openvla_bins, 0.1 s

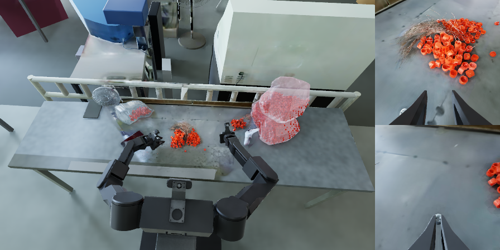R 245 60 1472, -19 -27 94, 98 -14 16, 6. L -172 103 1438, 72 -5 69, 51 72 -47, 31. Camera 1316, 1 -55 -84

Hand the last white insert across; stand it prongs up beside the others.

122 133 125 130 120 118 0 135 131 127 127 133 135 80
